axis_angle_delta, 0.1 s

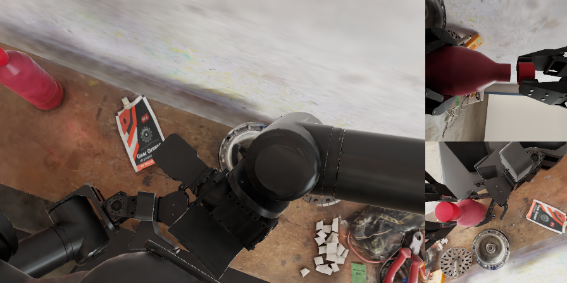R 199 12 272, 0 0 -100, 97 -24 0, 31. L 207 1 149, 42 -91 0, -91 -42 0, 67. Camera 166 21 982, 18 10 -98, 48 -88 0

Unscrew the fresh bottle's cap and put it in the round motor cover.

right position: 1.4 -0.2 0.0; rotation: 0.00 -0.10 0.99 0.8; gripper: 0.0
left position: 0.0 0.0 0.1; rotation: 0.64 -0.66 -0.39 0.1; gripper: 10.5
